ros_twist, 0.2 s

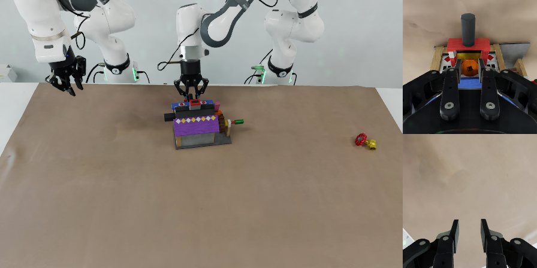R 441 -414 252, 0 -1 -100, 86 -51 1, 32. L 343 -36 99, 45 5 -89, -9 100 1, 29. Camera 1073 -34 853, -60 3 -80, 2 100 3

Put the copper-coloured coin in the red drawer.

right_twist: {linear: {x: 0.000, y: 0.000, z: 0.000}, angular: {x: 0.00, y: 0.00, z: 0.00}}
right_gripper: {position: 0.031}
left_twist: {linear: {x: 0.009, y: 0.000, z: -0.008}, angular: {x: 0.00, y: 0.00, z: 0.00}}
left_gripper: {position: 0.000}
